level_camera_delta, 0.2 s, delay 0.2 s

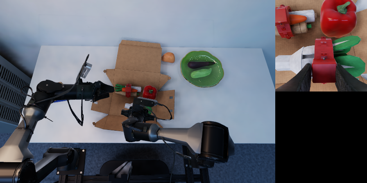R 24 756 205, 14 82 55, 98 -4 -20, 30. L -107 627 243, 84 50 20, -49 87 -9, 47. Camera 863, 2 93 36, 100 -2 0

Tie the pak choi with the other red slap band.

R506530502499501487470 L500500500500500500501
